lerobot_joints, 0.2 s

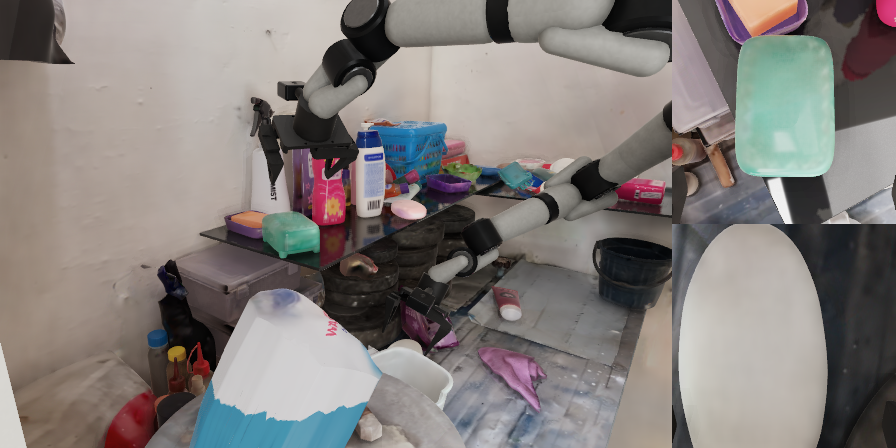R joints -46 18 -71 -89 -2 32 -34, 461 102 66, 21 46 -86, 93 17 32, 90. L joints -107 44 -93 -56 82 44 -40, 549 303 422, 50 -26 -82, -46 -89 0, 89. Camera 62 841 574, 58 -75 -31, -79 -61 0
{"right_j1.pos": -46.1, "right_j2.pos": 18.3, "right_j3.pos": -70.6, "right_j4.pos": -88.8, "right_j5.pos": -2.3, "right_j6.pos": 32.0, "right_j7.pos": -34.4, "right_grip.pos": 99, "left_j1.pos": -106.6, "left_j2.pos": 44.2, "left_j3.pos": -92.7, "left_j4.pos": -56.2, "left_j5.pos": 82.1, "left_j6.pos": 44.4, "left_j7.pos": -40.1, "left_grip.pos": 98}

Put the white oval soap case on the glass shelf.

{"right_j1.pos": -44.6, "right_j2.pos": 15.7, "right_j3.pos": -71.0, "right_j4.pos": -85.3, "right_j5.pos": -3.9, "right_j6.pos": 30.8, "right_j7.pos": -34.5, "right_grip.pos": 100, "left_j1.pos": -106.6, "left_j2.pos": 44.2, "left_j3.pos": -92.7, "left_j4.pos": -56.2, "left_j5.pos": 82.1, "left_j6.pos": 44.4, "left_j7.pos": -40.1, "left_grip.pos": 100}
